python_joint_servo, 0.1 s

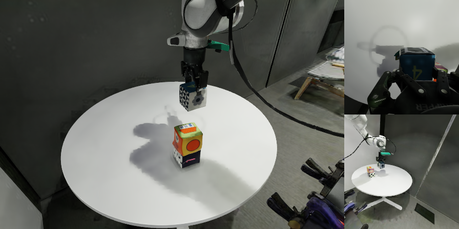R joints 7 28 4 -96 -1 126 -69, 667 122 235, 2 1 -100, -99 15 -2, 71. Camera 197 529 549, 69 -45 -56, -57 -82 -5
arm.servo_j([0.119, 0.491, 0.070, -1.682, -0.021, 2.194, -1.203])
arm.gripper.move(0.071)

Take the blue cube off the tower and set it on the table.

arm.servo_j([0.093, 0.582, 0.071, -1.617, -0.030, 2.190, -1.288])
arm.gripper.move(0.031)
